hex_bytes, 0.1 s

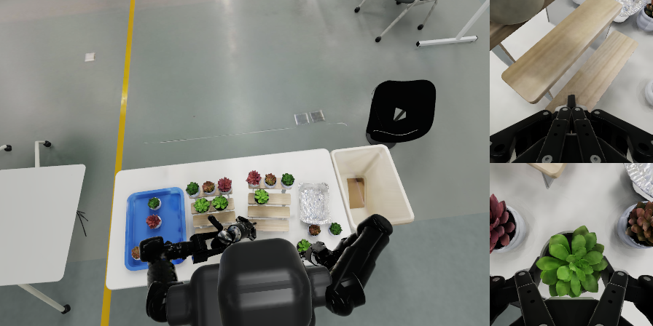R 256 1311 156, -17 94 30, 88 1 48, 70. L 25 1287 265, 52 76 39, 60 0 -80, 0. Camera 1356, -1 91 41, 100 1 0

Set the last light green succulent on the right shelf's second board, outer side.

8DE80E78280E8037E2598800800800800800800FFF
